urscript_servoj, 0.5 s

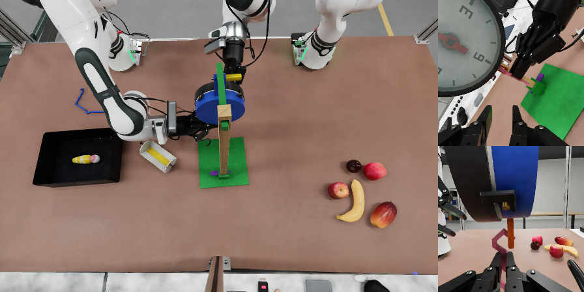R joints 25 30 3 -113 108 106 -147, 487 6 247, -7 100 0, 100 7 0, 9. L joints 6 3 -74 -133 88 124 -71, 393 59 293, 89 -4 -45, -40 -54 -74, 29. Camera 819 26 939, -33 -2 -94, 0 100 -2
servoj([0.4370, 0.5288, 0.0555, -1.9741, 1.8936, 1.8437, -2.5589]) # right
rq_move(229) # right
servoj([0.1071, 0.0533, -1.2986, -2.3287, 1.5427, 2.1599, -1.2419]) # left
rq_move(172) # left

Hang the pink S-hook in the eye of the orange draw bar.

servoj([0.4337, 0.5606, 0.0501, -1.9370, 1.8844, 1.8370, -2.5514]) # right
rq_move(255) # right
rq_move(174) # left
